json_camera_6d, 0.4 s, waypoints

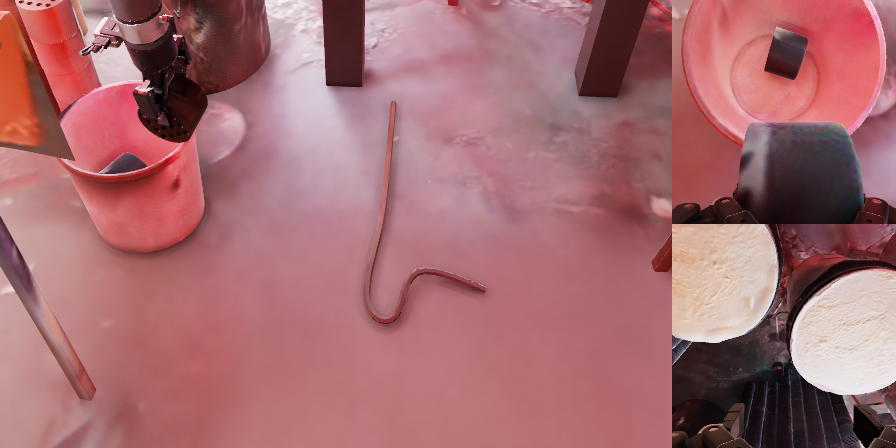R 710 -1365 1189, 7 22 97, -99 -7 9, 87. L -279 -206 1311, 9 55 83, 32 -81 50, 75. Camera 1205, -2 -64 -76
{"right": {"position": [0.710, -1.365, 1.189], "rotation": [-0.089, 0.972, -0.217, -0.994, -0.072, 0.087], "gripper": 0.087}, "left": {"position": [-0.279, -0.206, 1.311], "rotation": [-0.942, -0.225, 0.247, 0.323, -0.806, 0.496], "gripper": 0.075}}

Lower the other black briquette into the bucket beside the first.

{"right": {"position": [0.710, -1.365, 1.189], "rotation": [-0.089, 0.972, -0.217, -0.994, -0.072, 0.087], "gripper": 0.088}, "left": {"position": [-0.332, -0.273, 1.323], "rotation": [-0.818, -0.426, 0.387, 0.565, -0.721, 0.401], "gripper": 0.035}}
